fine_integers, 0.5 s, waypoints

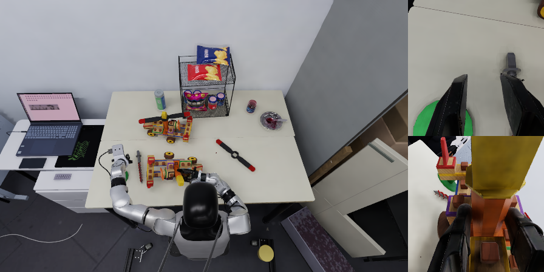R 257 109 144, 16 99 2, 62 -11 78, 28. L 371 410 115, 72 18 -67, 25 -97 0, 30. Camera -157 8 1169, 53 -2 -85, -1 -100 2
25750,10884,14352,-8114,-18051,-19429,2783,37051,41037,11477,-27647,-3478,-12198,3048

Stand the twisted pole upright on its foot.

28329,8040,15952,-11239,-17020,-15182,0,36917,41201,11452,-27622,-3510,-12159,2956
